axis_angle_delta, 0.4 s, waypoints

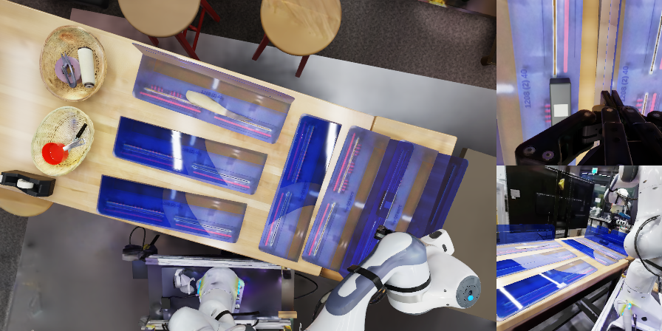R 300 -517 137, 4 13 -99, 29 95 13, 3. Camera 650 -110 1101, -16 0 -99, 0 -100 0

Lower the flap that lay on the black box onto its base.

position: 0.5 0.9 0.0; rotation: -0.97 0.25 0.06 4.0; gripper: 0.0
